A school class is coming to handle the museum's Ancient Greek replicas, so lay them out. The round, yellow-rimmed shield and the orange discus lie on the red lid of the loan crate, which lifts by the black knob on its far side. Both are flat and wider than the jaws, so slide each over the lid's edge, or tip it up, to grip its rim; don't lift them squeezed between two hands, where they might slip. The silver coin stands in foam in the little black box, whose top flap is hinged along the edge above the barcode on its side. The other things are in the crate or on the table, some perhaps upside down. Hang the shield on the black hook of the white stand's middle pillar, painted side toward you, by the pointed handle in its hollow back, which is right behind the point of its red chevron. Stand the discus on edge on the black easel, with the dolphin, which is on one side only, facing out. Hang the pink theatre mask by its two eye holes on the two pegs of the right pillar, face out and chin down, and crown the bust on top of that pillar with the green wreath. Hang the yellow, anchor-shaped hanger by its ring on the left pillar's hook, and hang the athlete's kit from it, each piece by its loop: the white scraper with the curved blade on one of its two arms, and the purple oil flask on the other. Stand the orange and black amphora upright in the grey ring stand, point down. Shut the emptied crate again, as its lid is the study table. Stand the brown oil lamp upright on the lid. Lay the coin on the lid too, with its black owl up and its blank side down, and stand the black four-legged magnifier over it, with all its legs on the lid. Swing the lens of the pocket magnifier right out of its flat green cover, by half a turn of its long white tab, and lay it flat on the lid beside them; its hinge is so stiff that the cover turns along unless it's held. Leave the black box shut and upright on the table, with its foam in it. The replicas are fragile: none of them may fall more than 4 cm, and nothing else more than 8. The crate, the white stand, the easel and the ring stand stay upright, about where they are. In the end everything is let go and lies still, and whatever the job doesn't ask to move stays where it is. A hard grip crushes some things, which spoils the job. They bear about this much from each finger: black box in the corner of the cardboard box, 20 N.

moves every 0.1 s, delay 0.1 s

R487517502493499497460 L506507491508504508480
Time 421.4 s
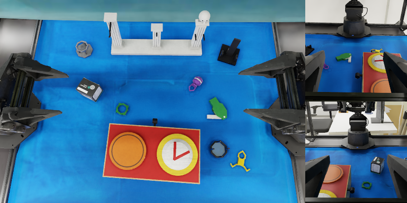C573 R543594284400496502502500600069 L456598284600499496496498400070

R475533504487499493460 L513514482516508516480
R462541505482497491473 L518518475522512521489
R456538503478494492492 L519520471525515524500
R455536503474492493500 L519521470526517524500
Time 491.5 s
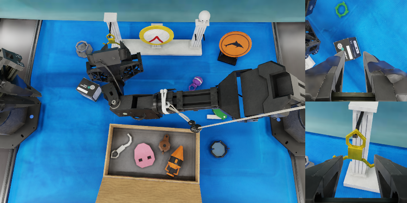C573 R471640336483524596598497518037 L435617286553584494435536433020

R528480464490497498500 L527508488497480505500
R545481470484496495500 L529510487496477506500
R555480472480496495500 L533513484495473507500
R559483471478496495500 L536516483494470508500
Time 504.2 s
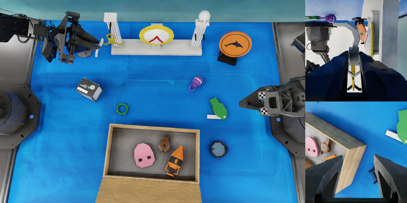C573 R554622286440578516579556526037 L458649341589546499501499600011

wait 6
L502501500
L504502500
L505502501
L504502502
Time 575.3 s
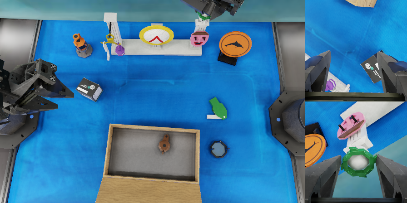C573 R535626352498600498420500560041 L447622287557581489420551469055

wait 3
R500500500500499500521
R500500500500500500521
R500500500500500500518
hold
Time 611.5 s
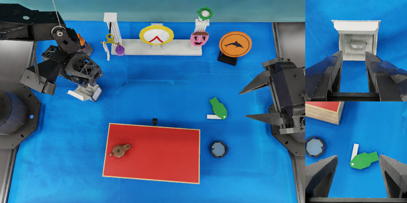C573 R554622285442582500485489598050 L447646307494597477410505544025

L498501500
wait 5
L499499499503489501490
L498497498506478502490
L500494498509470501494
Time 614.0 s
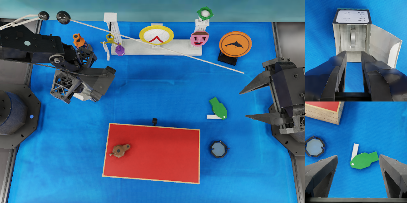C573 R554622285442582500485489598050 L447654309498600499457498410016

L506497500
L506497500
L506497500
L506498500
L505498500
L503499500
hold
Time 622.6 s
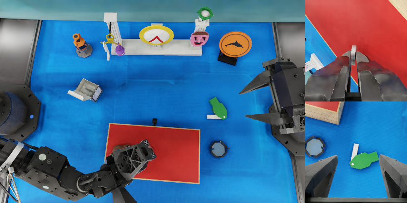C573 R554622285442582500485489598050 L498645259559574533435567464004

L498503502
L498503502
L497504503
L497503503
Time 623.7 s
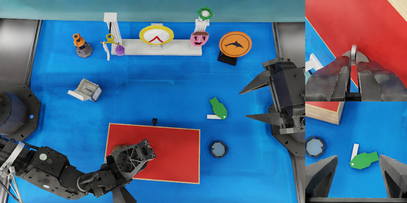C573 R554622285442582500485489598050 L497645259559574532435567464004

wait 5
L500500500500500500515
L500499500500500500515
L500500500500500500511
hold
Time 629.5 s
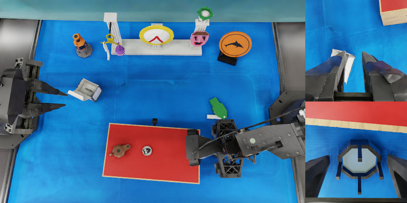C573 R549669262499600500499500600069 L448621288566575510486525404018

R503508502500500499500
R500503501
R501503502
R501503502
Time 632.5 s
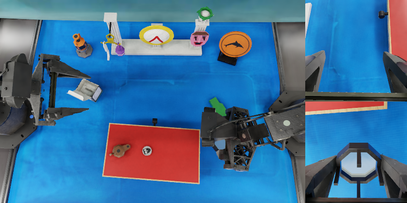C573 R545652267472596495518510598049 L464619292589545507498518402069

R474451515488519533490 L541485514490500475500
R472449516486519533490 L545481514490502474500
R472448517486519532490 L548477515489503473500
R470449519484519531490 L551477512492503477500
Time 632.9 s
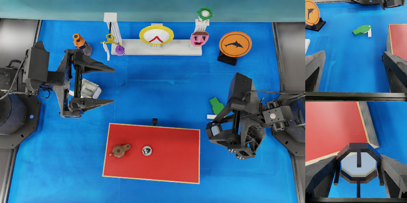C573 R536635273435576494534536587049 L479617296598519501500506400069

R468451520482518530490 L552481507494503483500
R463456523480518529490 L533487504497501490500
R461461525477518528490 L513489503499500494500
R460469526477515525490 L502489502500499496500
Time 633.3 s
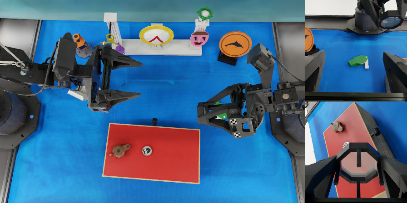C573 R526618281411546499534568565049 L493614298600504497497499400069

R470480518484508517490 L501489502500499497500
R465478519484506518490 L501490502500499497500
R457484523477506520490 L501490501501500497500
R452492530471506522490 L501490501501500497500
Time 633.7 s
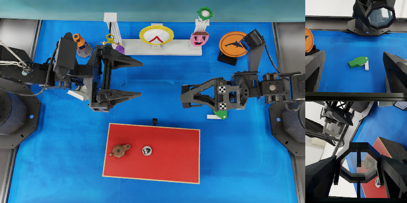C573 R515612289403524503524590537049 L493614299600503498498499400069

R455499531471503521490 L501489501501499497500
R459500527473500520490 L501490502501499497500
R475499514484499513490 L500491501
R489498502495498506490 L500495500
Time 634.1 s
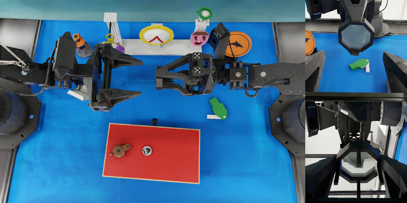C573 R501613300400503504503600501049 L494613299600502498498499400069

R495496496500498503490 L500497500
R496495497
R496496497
R496497497
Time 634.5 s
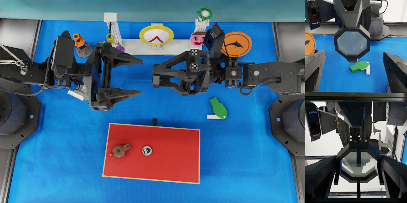C573 R500613300400500503500600497049 L494612299600501498498500400069

R496496497
R496496497
R496496498
R497497498
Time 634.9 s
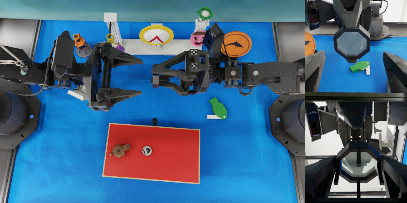C573 R500613300400500503500600497049 L494612299600501498498500400069

R498499498
R499499498
R500500498
hold
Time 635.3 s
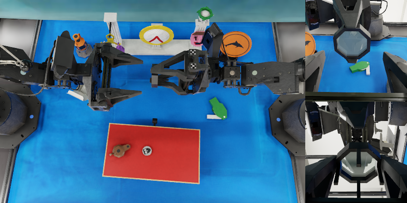C573 R499612300400499503499600498049 L494612299600501498498500400069

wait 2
L511499500
L521497500499501500500
L526500500
L527503502
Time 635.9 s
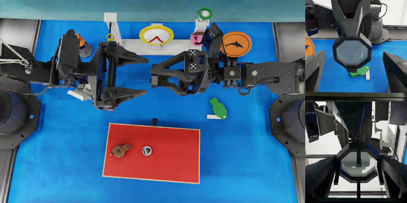C573 R499612300400499503499600498049 L498610299600499498498500400069

L515505502
L505506503
L500506502
L499505503
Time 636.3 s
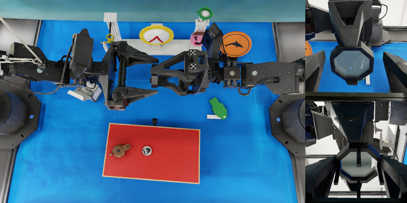C573 R499612300400499503499600498049 L503610299600500497497500400069

L499505503
L500505503
L500505503
L499505503
L499504502
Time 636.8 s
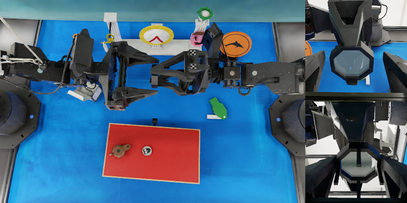C573 R499612300400499503499600498049 L503611299600500497497500400069

L499503502
L500503502
L499502502
L499501502
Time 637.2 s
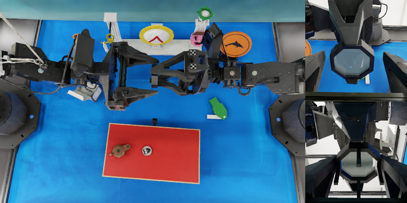C573 R499612300400499503499600498049 L503611299600500497497499400069

hold
hold
hold
L499500500500500501460
L500501500499500501460
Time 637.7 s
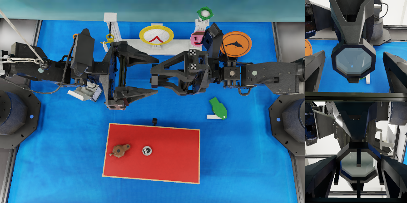C573 R499612300400499503499600498049 L503612299600501497497499400063

L500500500500500500460
L500499499500500500460
L500499500500500500460
L500499499500500500460
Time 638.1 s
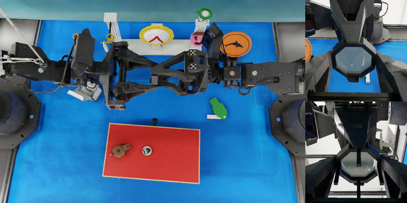C573 R499612300400499503499600498049 L503612299600501497497499400049

hold
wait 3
R500500500500500500520
R500500500500500499520
R500500500500500500517
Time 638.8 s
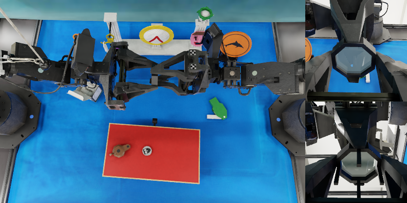C573 R499612300400499503499600498058 L503612299600501497497499400049

hold
hold
hold
hold
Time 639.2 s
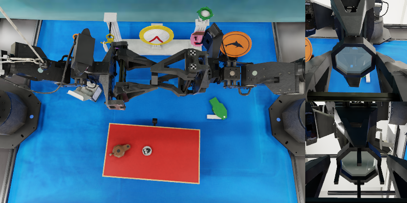C573 R499612300400499502499600498068 L503612299600501497497499400049

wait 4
R515501501 L495500501
R529503502500501499500 L491502502500499501490
R536502502500501498500 L490503502
R537503502500502497500 L491503502
R543508494504503489500 L496501492502500508490
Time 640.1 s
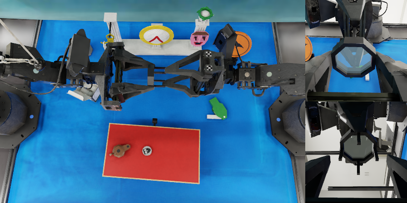C573 R508612299400500502500600499068 L500612299600502497497498400049

R549513487508504482500 L501498483504500513490
R555516482511503477500 L503502472506501522490
R559520479512502474500 L503505465507502527490
R562522481512500474500 L502512465506502532490
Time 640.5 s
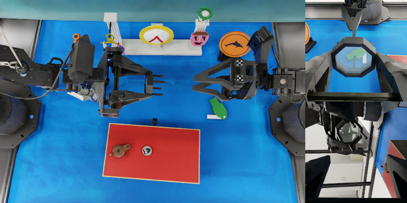C573 R526614295402518508519598508068 L499614293598522498498502400049

R562523481511498474500 L501515465506502534490
R557518483510495476500 L501515466506503536490
R552513483507494477500 L500514466506504537490
R532512489502496484500 L500514465505505538490
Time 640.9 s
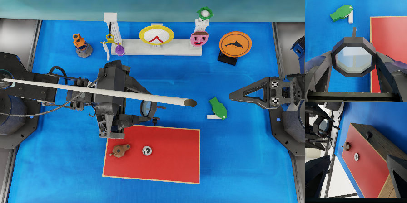C573 R548618288410543510544587523068 L499620281579561499493507401049

R513509494501498491500 L499513465504505538490
R501505501501500495500 L498513466504506539490
R498504501501501497500 L498511466504507539490
R498503501 L497513468504507538490
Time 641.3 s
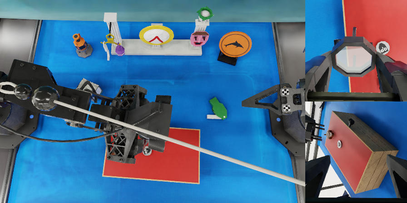C573 R554621286414551508551582525068 L497626269541591498483506402049

R497502500 L497514469503508537490
R498503500 L497520478502506526490
R498503500 L497526487502504516490
R498502500 L500515495501502506490
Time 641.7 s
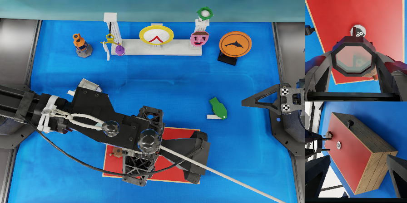C573 R554621286414551509551582526068 L496633260502600500474500403049

R498500499 L501504499
L502496500
L502496500
L502496500
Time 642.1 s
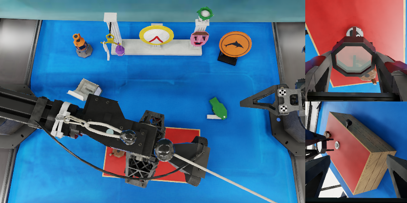C573 R554621286415552509553581526068 L495637260498600500473500404049

L502496500
L502496500
L502497500
L501498500
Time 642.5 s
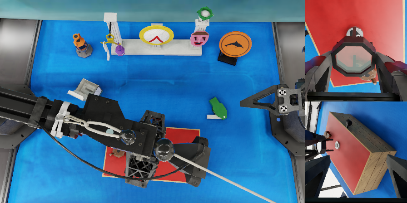C573 R554621286415552509553581526068 L496636260499600500473500404049

hold
hold
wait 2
L498508500500500501490
L496517501501500503490
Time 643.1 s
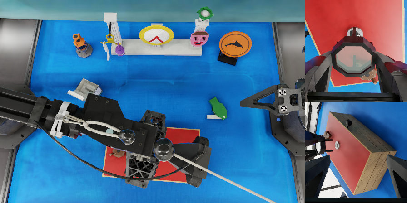C573 R554621286415552509553581526068 L496636260499600500473500404049

L495520501501500503490
L494522501501500504490
L495518500
L496516500
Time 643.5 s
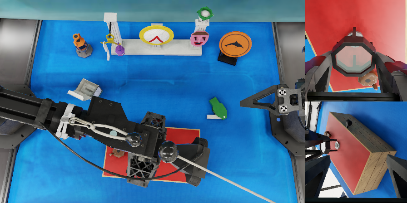C573 R554621286415552509553581526068 L496640260498600500473500404049

L497509500500500501490
L499503500500500500490
L499502500
L498502500
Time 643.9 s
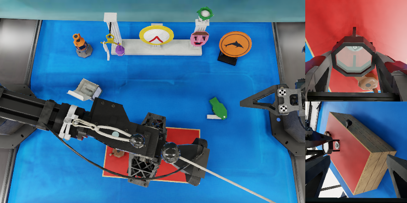C573 R554621286415552509553581526068 L496641260498600500473500404049

L498502500
L498502500
L498502500
L498502500
L498502500
L498502500
L498502500
L498502500
L498502500
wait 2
L500500500500500500521
L500500500500500500521
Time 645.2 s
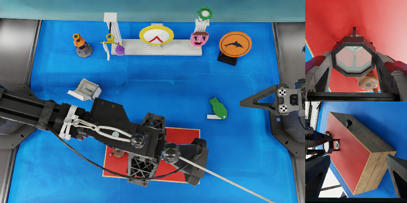C573 R554621286415552509553581526068 L496642260497600500473500404050

L500500500500500500518
hold
hold
hold
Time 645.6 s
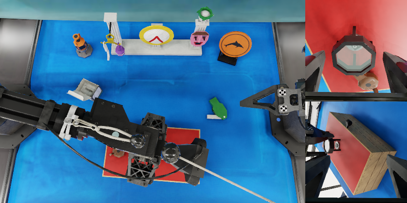C573 R554621286415552509553581526068 L496642260497600500473500404069

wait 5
L502484500500500499500
L504468499499500498500
L501459502499504497460
L497458505499507496460
L480470513499519497469
